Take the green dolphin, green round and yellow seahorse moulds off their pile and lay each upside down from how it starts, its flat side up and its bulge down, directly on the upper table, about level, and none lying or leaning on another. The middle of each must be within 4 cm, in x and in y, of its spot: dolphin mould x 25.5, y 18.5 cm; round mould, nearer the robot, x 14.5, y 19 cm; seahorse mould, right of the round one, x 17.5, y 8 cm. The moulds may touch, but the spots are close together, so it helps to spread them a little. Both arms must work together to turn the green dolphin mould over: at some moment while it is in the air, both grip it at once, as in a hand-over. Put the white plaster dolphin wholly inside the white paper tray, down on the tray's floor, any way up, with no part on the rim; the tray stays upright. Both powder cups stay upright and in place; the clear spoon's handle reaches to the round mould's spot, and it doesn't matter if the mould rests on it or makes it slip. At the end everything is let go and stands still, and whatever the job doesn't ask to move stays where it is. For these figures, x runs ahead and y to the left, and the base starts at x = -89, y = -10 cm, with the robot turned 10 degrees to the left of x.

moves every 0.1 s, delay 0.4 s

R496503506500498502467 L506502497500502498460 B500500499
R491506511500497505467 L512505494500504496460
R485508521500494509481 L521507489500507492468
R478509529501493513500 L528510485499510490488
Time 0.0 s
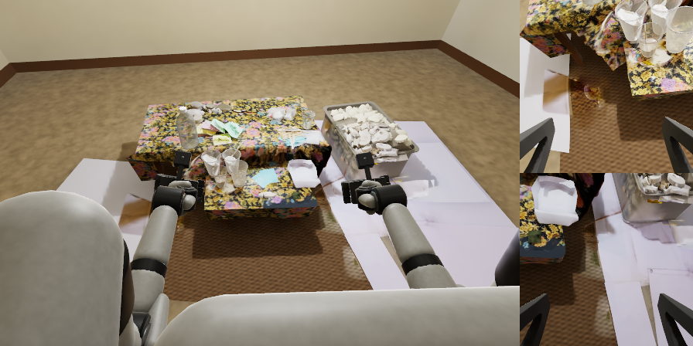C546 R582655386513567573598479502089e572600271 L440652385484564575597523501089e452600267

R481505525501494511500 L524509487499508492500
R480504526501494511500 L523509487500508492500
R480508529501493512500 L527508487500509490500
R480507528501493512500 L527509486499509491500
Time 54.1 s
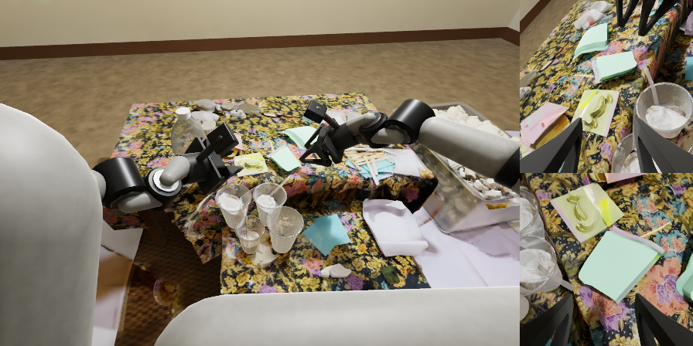C546 R526610376434570526533496594050e603554289 L487598356564543564551538423043e411533266

R477500507499490497500 L501499498
R480501505499491497500 L502499498
R482499504500493498500 L502499498
R486500504500495498500 L502500498
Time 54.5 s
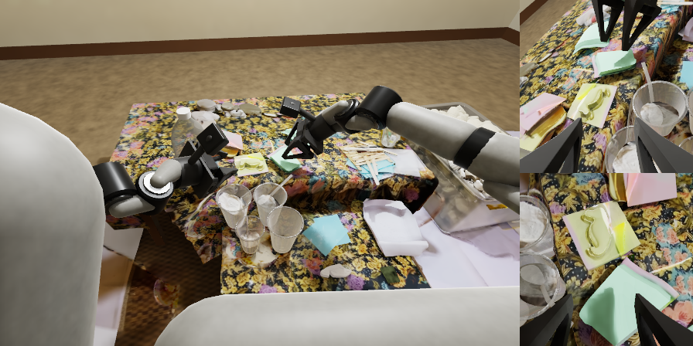C546 R515610379435575514517497598050e593554298 L484598354565542563555531423043e411532264

R492501502500496499500
R493502501500497499500
R494502502499497498500
R492502502499496498500
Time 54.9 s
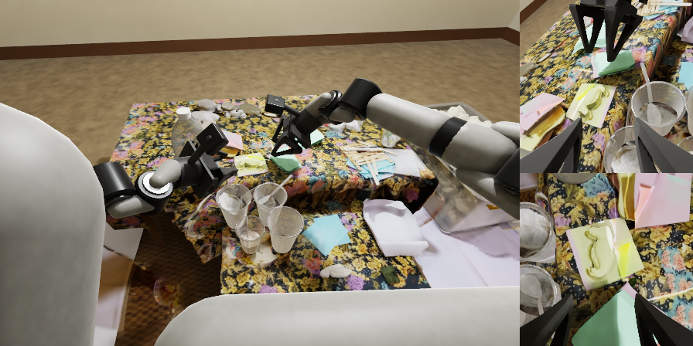C546 R508610381437577507507497600050e586553303 L485598354565542563555531422043e411532264

R490500502500496499500
R491501501500496499500
R494502500500497499500
R498502500
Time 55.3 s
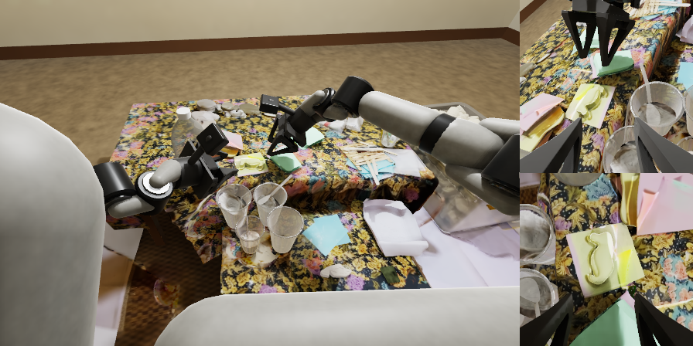C546 R506610382438578504503498600050e583553305 L485598354566542563555531422043e411532264

hold
hold
hold
R500502500
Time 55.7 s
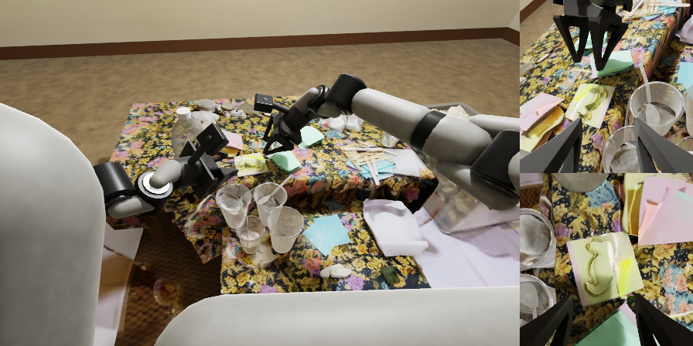C546 R503610382438578501500498600050e580553306 L485598354566542563555531422043e411532264

hold
hold
hold
hold
hold
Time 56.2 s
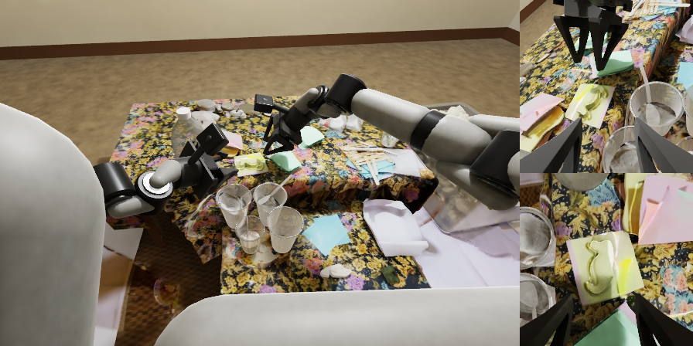C546 R503610382438579501500498600050e580553306 L485598354566542563555531422043e411532264

R496508500
R491514499
R484523498499501499500
R479530497
R484523496
R488518497
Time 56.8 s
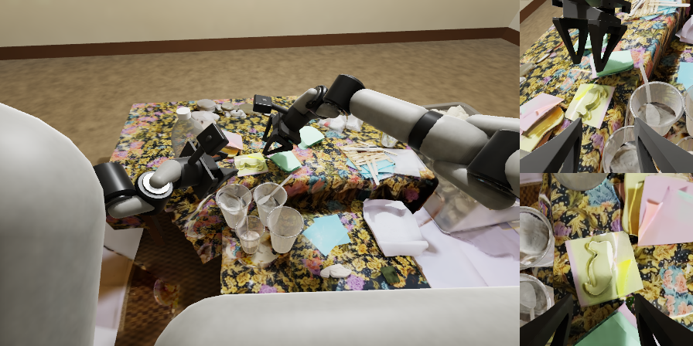C546 R502611382439579501499498600050e579553306 L485598354566542563555531422043e411532264

R491518502
R492515502
R492510500
R497505501501501500495
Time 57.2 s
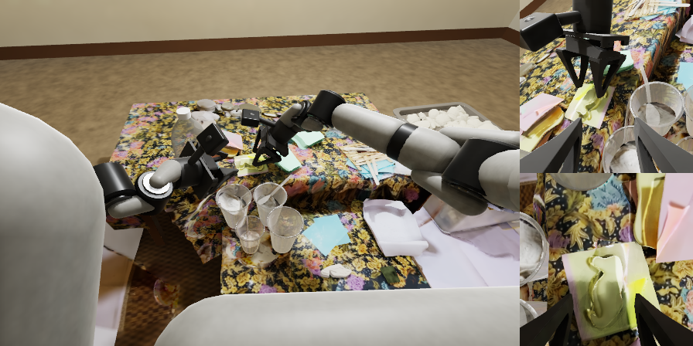C546 R496620381440580500499499600050e573557307 L485598354566542563555531422043e411532264

R500503501501501500495
R501502501500501500491
R501502501500501500491
R500501501500501500491
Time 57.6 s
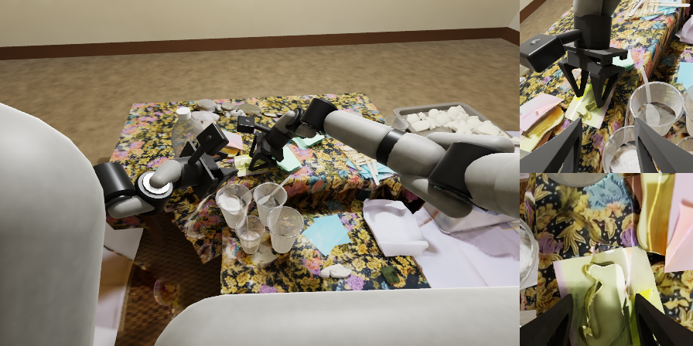C546 R493624381440580500499499600049e570559308 L485598354566542563555531422043e411532264

R500501501500501500491
R500501501500501500491
R500501501500500500491
R500502500500500500491
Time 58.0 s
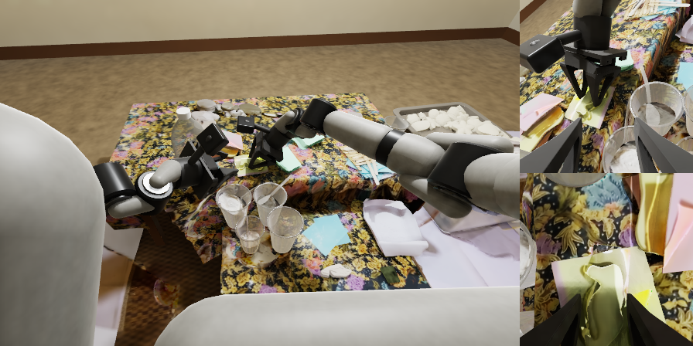C546 R493624381440580501499498600036e570559308 L485598354566542563555531422043e411532264

R500501499500500500491
R500501500500500500495
R501502500500501500495
R500500497500500500495 L500500500499499498500
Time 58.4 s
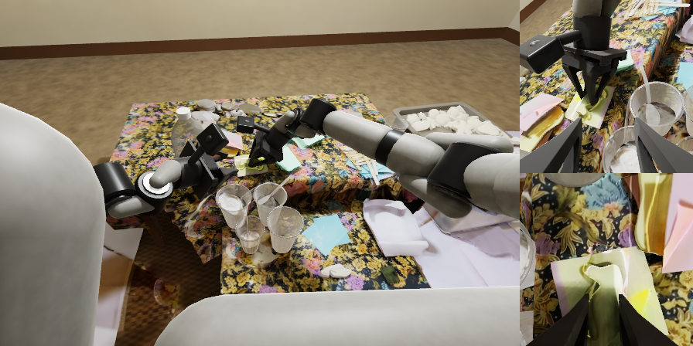C546 R493624381440580501499498600023e570559308 L485598354566542563555531422043e411532264

R501500495500500500505 L500500500497497496500
R502492491 L500501499494495492500
R502485488 L499501500491493488500
R504477493501502503500 L499502500490492486500
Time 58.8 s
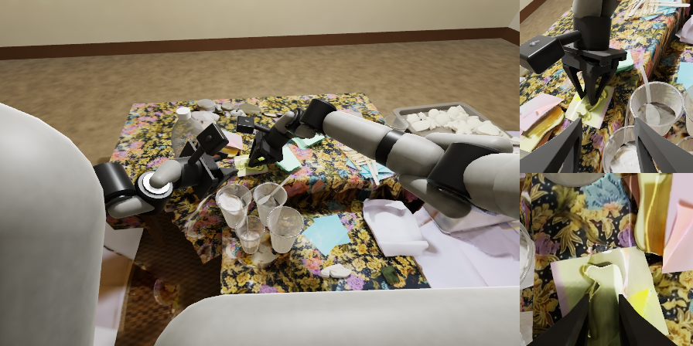C546 R493624381440580502499498600022e570559308 L485598354566542563555530422043e411532264

R507473498503503506500 L499501500490493486500
R512477504505505510500 L499500501490493486500
R516483508506507514500 L499500502490492485500
R518490506506507516500 L500500501490492485500
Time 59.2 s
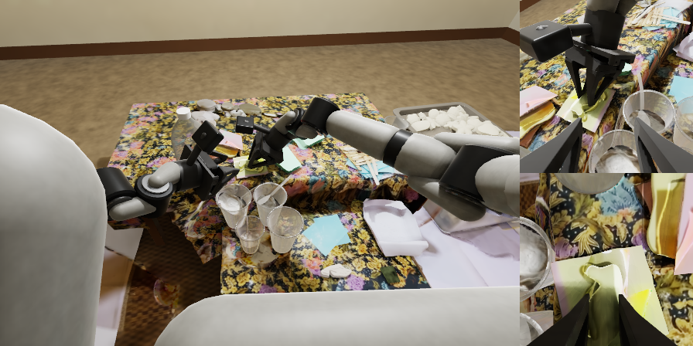C546 R493621377439579501500498600022e574559306 L485598353566539564564514425043e410533263

R518495503505507516500 L500501500489492485500
R517491505506508517500 L500500501490492486500
R516489506506508517500 L499500501490492486500
R515490505506507517500 L500500500490493486500
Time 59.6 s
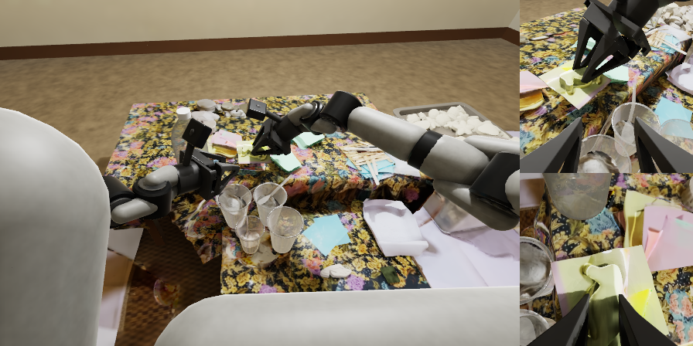C546 R496611379428568512507491599022e583560302 L485598353567534566573489432043e410535263

R515490505506507517500 L499500501490493486500
R515489506506507518500 L500500503493494489500
R515489506506507518500 L501499504495496493500
R515490506507507517500 L508497510497498496500
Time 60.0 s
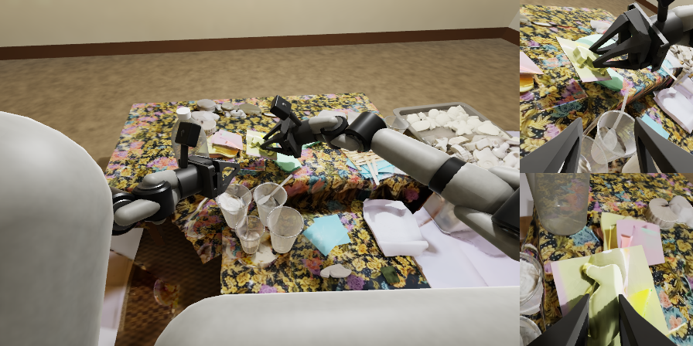C546 R502606382415547525520486597022e590567295 L485598353566529569574463444043e410536262

R515490506507508517500 L514494518
R514492506505507516500 L520493525
R510491504504505514500 L518493528
R506492503503503509500 L514493522
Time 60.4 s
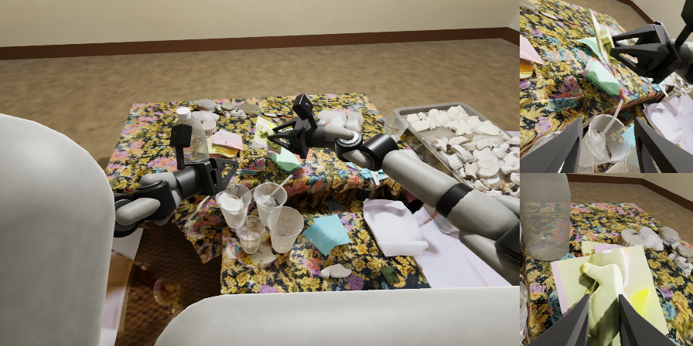C546 R507601385409522536533484593022e592575288 L485598354565527571572448454043e410538263

R503494502502502505500 L512495518e506514511
R502495502502501504500 L510498517
R503496502501501503500 L510497516
R503497502501501503500 L508502511
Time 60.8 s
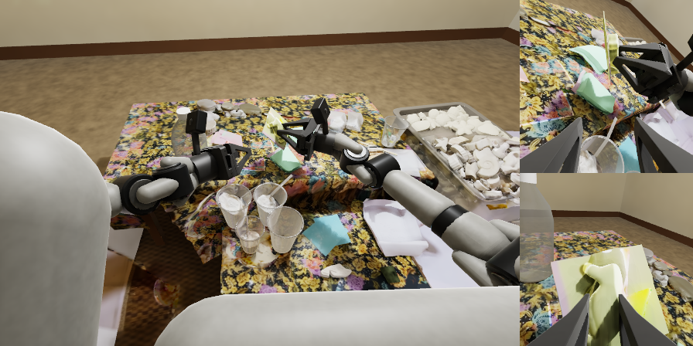C546 R513598387410502544544486589022e591581284 L492596362566526571571447454043e412543268

R502496502 L505500510
R501497501 L504500508
R500497501 L503498509
R501497501 L503498510
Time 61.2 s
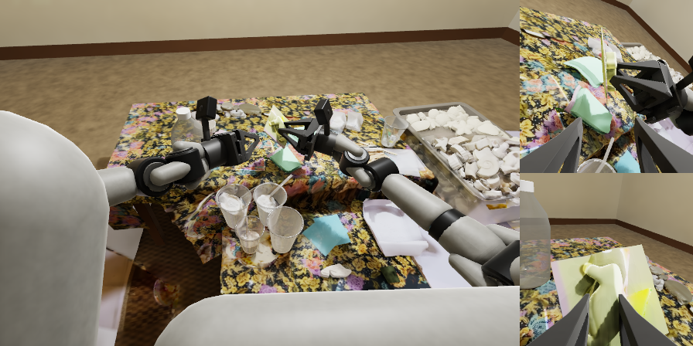C546 R513597387411498546546486588022e590582284 L496593369566525571571447453043e414547272

R501497501 L503499509
R501498501 L504498509
L502498507
L500499505
